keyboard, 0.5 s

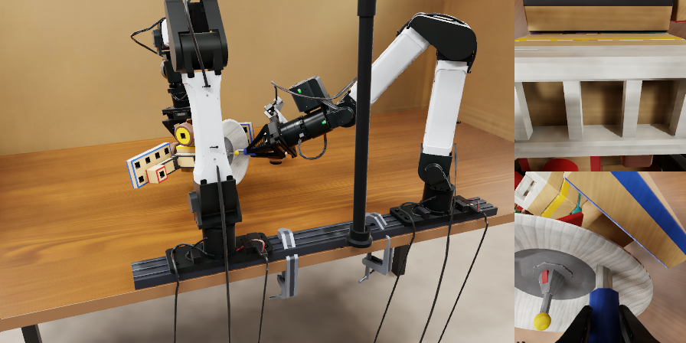R -12 392 1016, -87 47 16, 47 69 55, 17. L -153 369 1019, 17 98 -10, 85 -20 -49, 63. Camera 517, 0 40 92, 100 1 0

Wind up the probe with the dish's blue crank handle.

R> a18 r16 s40 k2 q2 l3 x17 L> d6 r4 w5 i1 q1 l2 x40
